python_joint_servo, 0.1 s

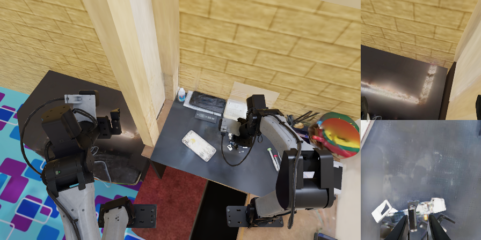R joints 1 95 56 -45 -16 -77, 292 -179 33, 9 27 -96, 98 -19 4, 19. L joints 18 52 65 -48 15 9, 274 271 300, 83 -1 -55, 0 -100 1, 98. Camera -12 33 868, 42 1 -91, 0 -100 -1
right.servo_j([0.021, 1.652, 0.973, -0.791, -0.278, -1.349])
right.gripper.move(0.019)
left.servo_j([0.308, 0.903, 1.131, -0.841, 0.262, 0.160])
left.gripper.move(0.098)

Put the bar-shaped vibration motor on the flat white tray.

right.servo_j([0.030, 1.669, 0.973, -0.791, -0.272, -1.350])
right.gripper.move(0.018)
